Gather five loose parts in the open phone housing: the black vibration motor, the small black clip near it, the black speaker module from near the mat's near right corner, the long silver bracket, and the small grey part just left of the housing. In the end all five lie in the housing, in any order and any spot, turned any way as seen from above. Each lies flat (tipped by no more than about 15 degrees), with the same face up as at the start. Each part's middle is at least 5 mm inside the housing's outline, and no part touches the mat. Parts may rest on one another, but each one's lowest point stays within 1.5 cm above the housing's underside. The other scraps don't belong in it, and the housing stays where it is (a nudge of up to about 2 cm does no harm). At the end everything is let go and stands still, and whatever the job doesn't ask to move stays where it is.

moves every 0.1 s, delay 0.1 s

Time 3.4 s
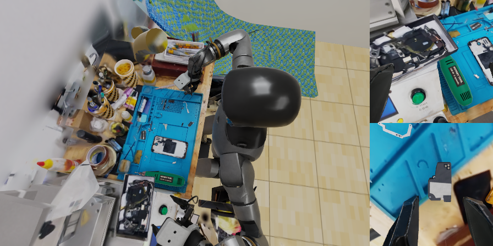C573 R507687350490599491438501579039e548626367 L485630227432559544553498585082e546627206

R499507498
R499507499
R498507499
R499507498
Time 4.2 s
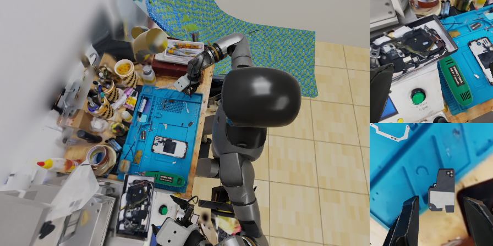C573 R506691349490599491438501579039e547629366 L485630227432559544553498585082e546627206

R499507498
R499507498
R499505498
R500500500
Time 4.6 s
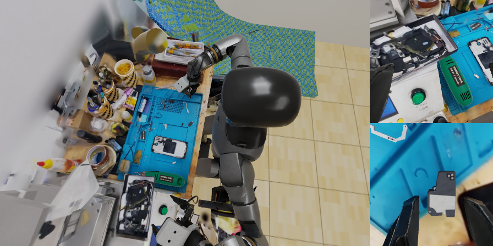C573 R506693349490599491438501579039e547630366 L485630227432559544553498585082e546627206

R500500500
R500499500
R500499500
hold
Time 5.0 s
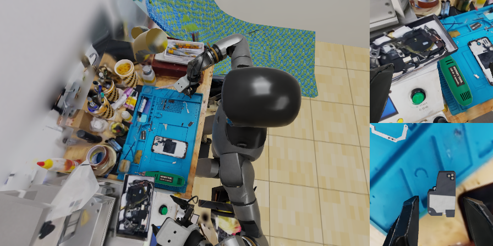C573 R506693349490599491438501578039e547630366 L485630227432559544553498585082e546627206

hold
hold
hold
R501501500500500499461
R501501500500500499461
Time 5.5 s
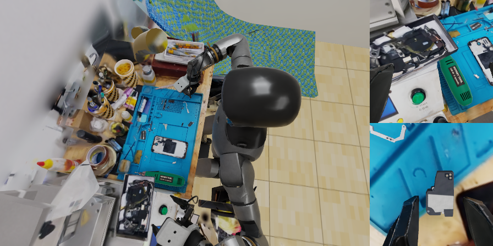C573 R506692350490599491438501579032e547630366 L485630227432559544553498585082e546627206

R501501500500500499475
R501501500500500500478
R500500500500500500478
R500500500500500500478
R502496501
R504491503
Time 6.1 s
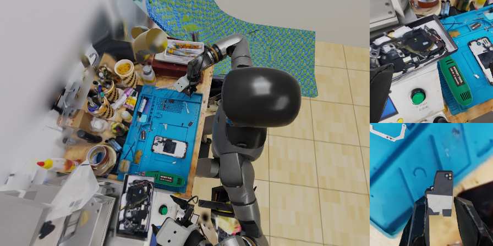C573 R506693350490599491438501579022e547629366 L485630227432559544553498585082e546627206

R499484494500496500490
R492480484500491501490
R483482467499487502490
R483487453498486500490
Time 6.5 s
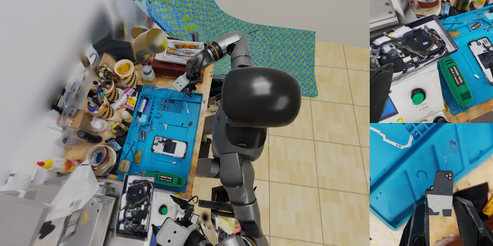C573 R504687347489599491433499574022e543628366 L485630227432559544553498585082e546627206

R478492441498486499490
R478495439501487497490
R477499435501486496490
R481502436500487494490
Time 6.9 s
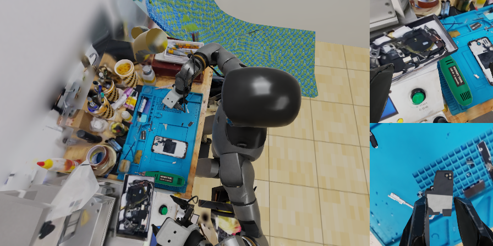C573 R491682325485598487421496561022e524634358 L485630227432559544553498585082e546627206

R479507434500487495490
R473507434500487497490
R470507439500487499490
R468509448501488501490
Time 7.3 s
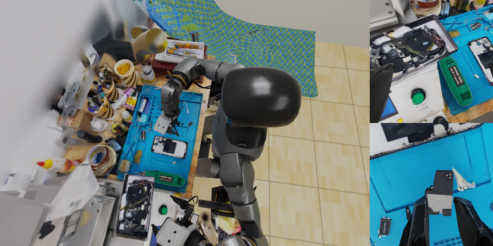C573 R483683300494598483411502545022e505632341 L485630227432559544553498585082e546627206

R473512456500488502490
R477513462499487502490
R483514479499489502490e495492476
R488514487499491502490
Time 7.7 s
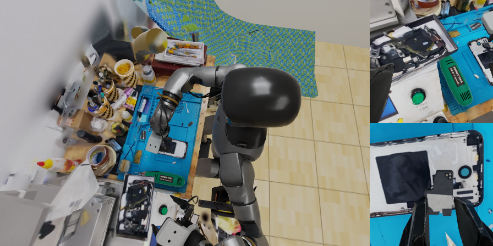C573 R476686286496598482406502533022e498628327 L485630227432559544553498585082e546627206

R493511495500495502490
R496507495500497502490
R498502496
R498500497
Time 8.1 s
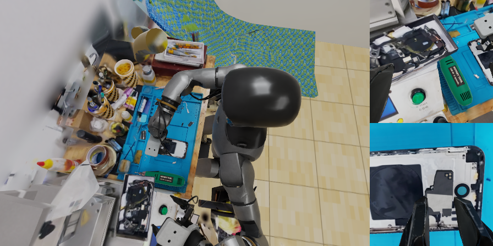C573 R474691284496598482404502527022e498627323 L485630227432559544553498585082e546627206

R499500496
R499500496
R499500496
R499499496
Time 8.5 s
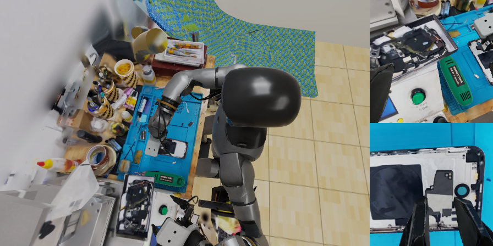C573 R474691284497598481404502527022e498627323 L485630227432559544553498585082e546627206

R499499496
R499500496
R499499496500498501514
R499499496500498501513
R500499496500498501511
R499498497
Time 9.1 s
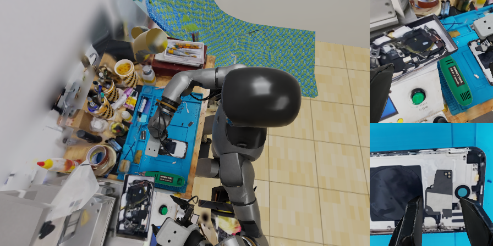C573 R474692284497598482404502526034e498627323 L485630227432559544553498585082e546627206

R498493499
R498489499
R504483506498495501500
R510478514496491500500
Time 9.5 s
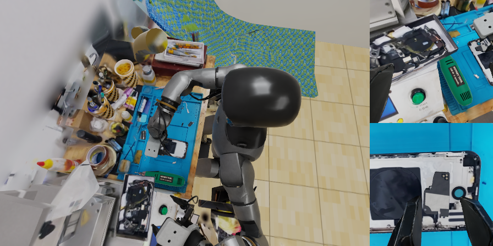C573 R473689284495598482403500524034e498626325 L485630227432559544553498585082e546627206

R521478526495486500500
R529480533494483500500
R539486542494481499500
R542491552495481499500
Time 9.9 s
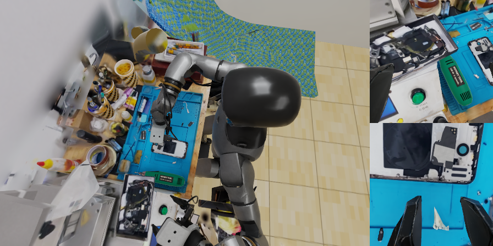C573 R478682296497597477401500512034e502620340 L485630227432559544553498585082e546627206

R545496555494480499500
R547500552493479499500e557491549
R542504548494479499500e555495536
R535506542495479500500
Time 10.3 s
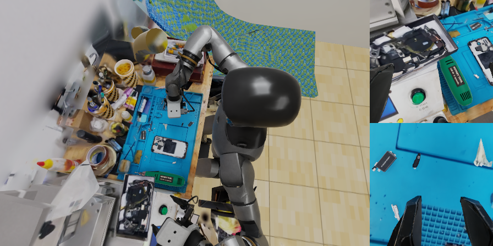C573 R493681318504595471400502494034e518615359 L485630227432559544553498585082e546627206

R525507531495480500500
R521511527495484499500
R514512515496489499500
R509511509498493499500
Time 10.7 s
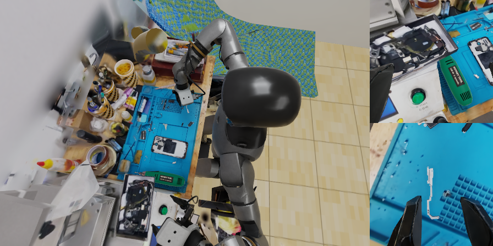C573 R501684328510593466404500472034e529614365 L485630227432559544553498585082e546627206

R505507503499497499500
R503504501
R503502501
R503502501
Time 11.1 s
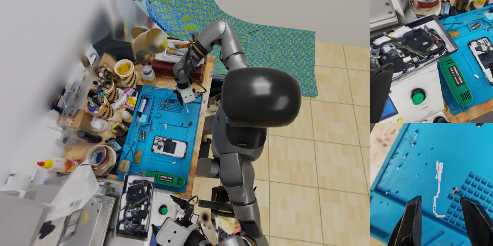C573 R502686330512593465405500468034e529615365 L485630227432559544553498585082e546627206

R503502501
R503502501
R502501500
hold
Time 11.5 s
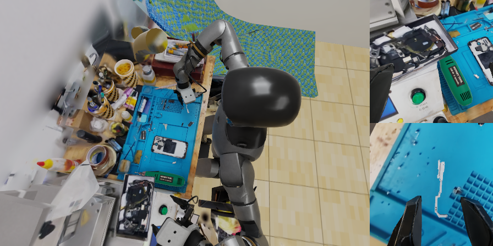C573 R503686330512593465405500468034e530615365 L485630227432559544553498585082e546627206

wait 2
R501506496500500499494
R501511492500500499494
R501514491
R499514494
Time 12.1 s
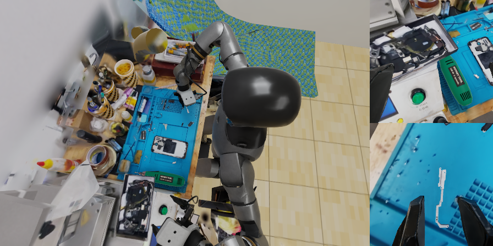C573 R504688328514592464405502468029e528617365 L485630227432559544553498585082e546627206

R499512498
R498509501
R499505502
R499502501
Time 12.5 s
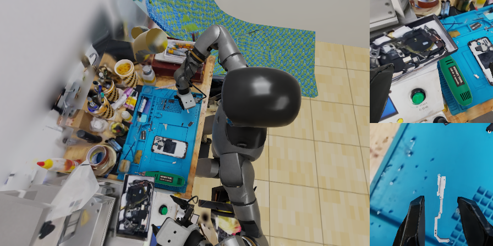C573 R504692327513593465405502468029e527619364 L485630227432559544553498585082e546627206

hold
hold
R500502501500499501471
R500502501500500501471
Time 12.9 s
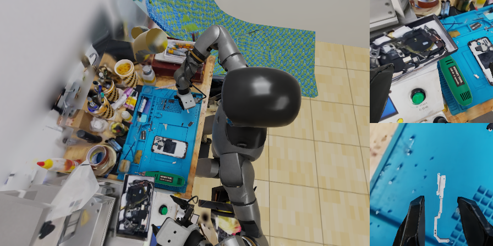C573 R504692327513593465405502468029e526619364 L485630227432559544553498585082e546627206

R500502500500500500484
R499501500500500500492
R499501500500500500492
R500501499500500500492
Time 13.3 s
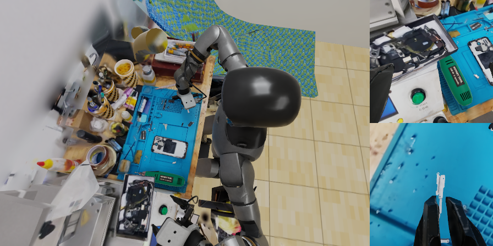C573 R504692327513593465405502468008e527619364 L485630227432559544553498585082e546627206

R499496500
R499491500
R496484493
R494479485499502500492
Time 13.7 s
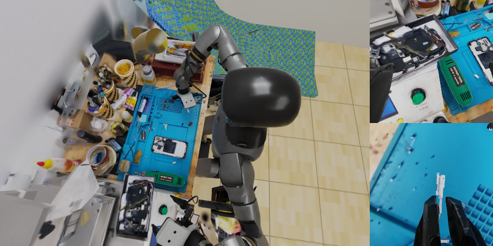C573 R503691327513593466405501467008e526619364 L485630227432559544553498585082e546627206

R488479470498503500492
R485482460498503499492
R480487447498503499492
R477490442499504499492
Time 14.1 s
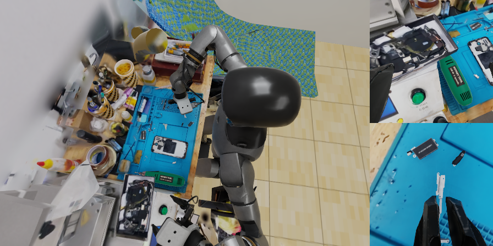C573 R499685316513592464405501469008e521619361 L485630227432559544553498585082e546627206

R474494440499505500492e460522465
R472496441499506500492e464523458
R470499446499506501492
R472501451500506501492
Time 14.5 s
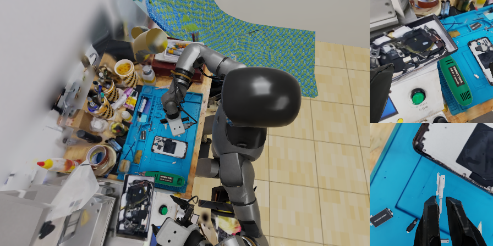C573 R492684293514591462404502470008e507626348 L485630227432559544553498585082e546627206

R474506462500506501492
R478509469499506501492
R484510482499504501492
R489511491499503502492
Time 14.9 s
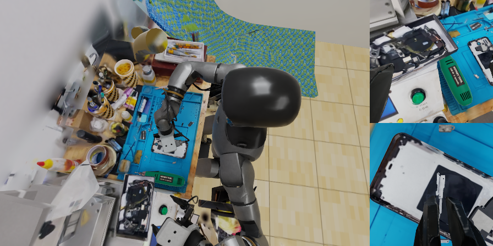C573 R486688280513591461403503476008e501630335 L485630227432559544553498585082e546627206

R493509498
R496506498
R497501498
R498499498
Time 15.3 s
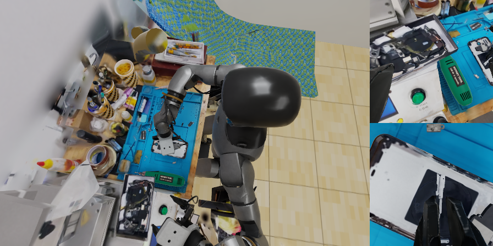C573 R484691279511591461402502478008e501632333 L485630227432559544553498585082e546627206

R498498497
R498497497
R498497498
R498497498
R498497498
R498497498
R499498498
R500499499
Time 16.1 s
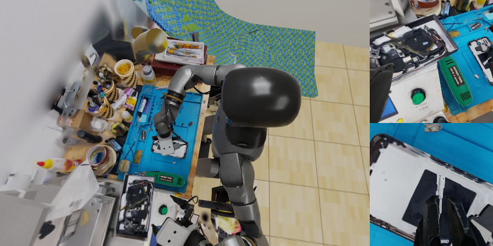C573 R484691279510591461403501478008e501633333 L485630227432559544553498585082e546627206

R500499499
hold
hold
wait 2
R500500500500500500519
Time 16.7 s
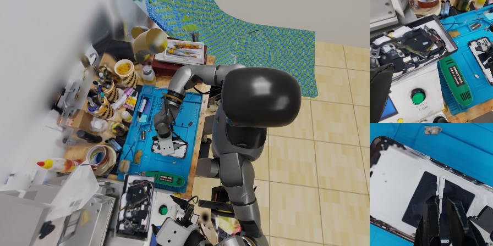C573 R484691278510591460403501477008e501632333 L485630227432559544553498585082e546627206

R500500500500500500519
R500496500500500500514
R500491500
R505484506500510499500
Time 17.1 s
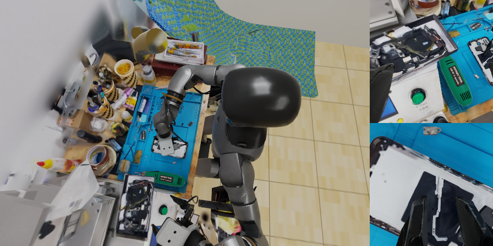C573 R483690278510591460403500477025e501632334 L485630227432559544553497585082e546627206

R510479513500520499500
R523479524500527499500
R533482533500528498500
R542487545501529499500
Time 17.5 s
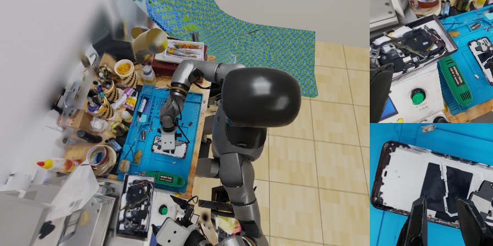C573 R487684284500591459400500502025e505633340 L485630227432559544553497585082e546627206

R546489549501528500500
R542495548502528501500
R535499546503528502500
R529504535501525500500
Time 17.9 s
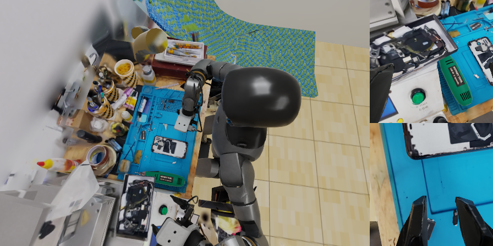C573 R500682298487591462406501535025e520644350 L485630227432559544553497585082e546627206

R526507523499523499500
R514508512499517500500e527491516
R508509504499511499500e514490511
R506508498499504499500
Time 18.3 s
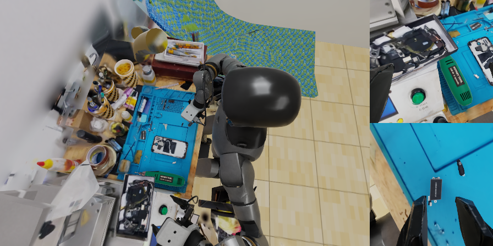C573 R507684309475592469422499562025e536645358 L485630227432559544553497585082e546627206

R507506496
R508505500
R509504499500499497500
R509503499500499497500
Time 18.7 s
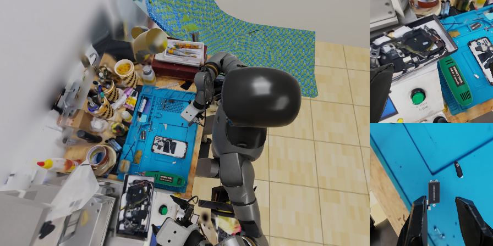C573 R507685309472591469424499565025e536644359 L485630227432559544553497585082e546627206

R509503499500499497500
R507503500
R505502500
hold
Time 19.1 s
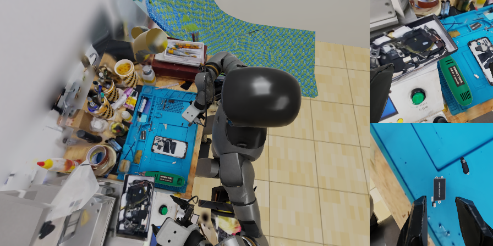C573 R508686308474592469423500564025e537644359 L485630227432559544553497585082e546627206

hold
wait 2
R497506497500502500500
R494511494
R493515494500503500500
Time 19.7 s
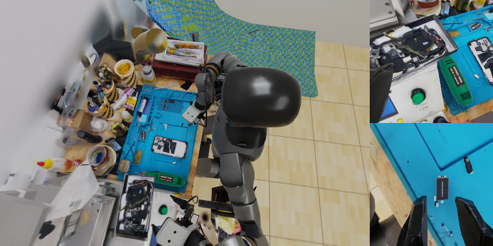C573 R509687308475592469423501564025e537644358 L485630227432559544553497585082e546627206

R494515496501503500500e496503497
R496512498e496499500
R498509498
R499505499
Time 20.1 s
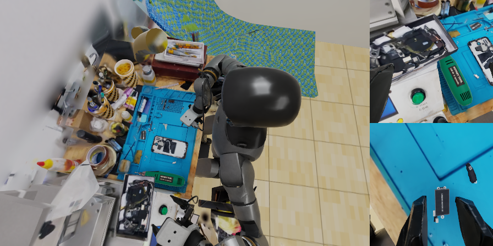C573 R507692306474592470425500566025e536646357 L485630227432559544553497585082e546627206

R499502500
hold
hold
hold
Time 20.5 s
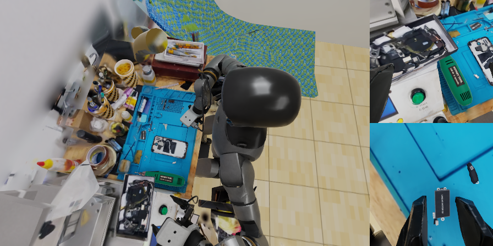C573 R507692306474592470425500567025e536646357 L485630227432559544553497585082e546627206

hold
R500501500500500500474
R500502500500500500474
R500502500500500500487
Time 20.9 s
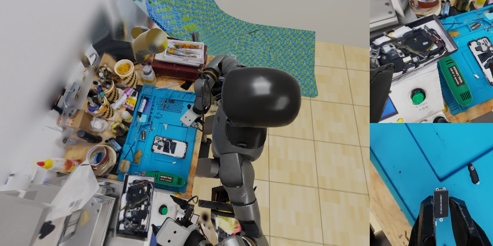C573 R507692306474592470425501566013e536646357 L485630227432559544553497585082e546627206

R499501500500500500488
R500501500500501500488
hold
R500496500
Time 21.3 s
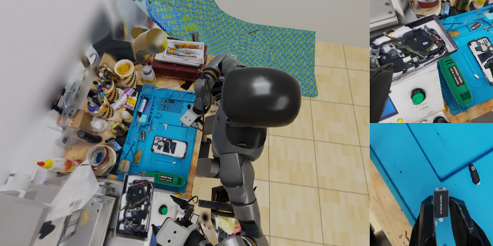C573 R507692306474592470425501566013e536646357 L485630227432559544553497585082e546627206

R500491500e493494503
R497484492500497500490e482494499
R495480483499494500490
R493484466498491498490
